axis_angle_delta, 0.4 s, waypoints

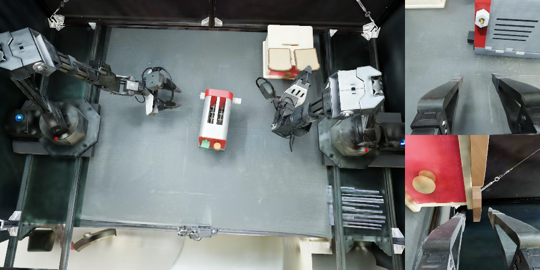R 197 -315 116, 92 -39 -2, 1 -3 100, 32. L 114 103 55, 3 -88 -48, -100 -4 1, 41. Camera -277 1 1035, 26 2 -97, 4 -100 -1

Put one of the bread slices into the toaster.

right position: 0.5 -0.7 -0.1; rotation: -0.90 -0.32 -0.31 1.7; gripper: 3.1
left position: 0.0 0.0 0.0; gripper: 4.2
